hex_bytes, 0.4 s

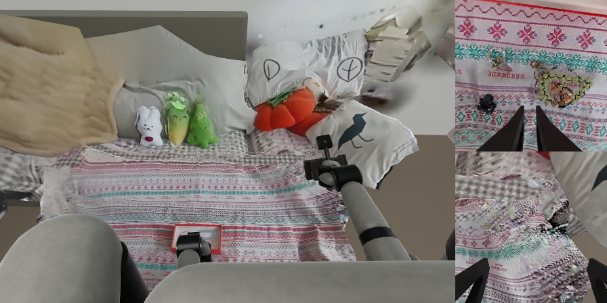R 335 621 528, 13 66 74, 98 -22 2, 89. L -111 840 227, -3 100 0, 99 3 10, 11. Base. Camera 901, 0 72 69, 100 0 0

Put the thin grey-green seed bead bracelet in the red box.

80080080080080080002D7C880C8827F47EB801E21800800800
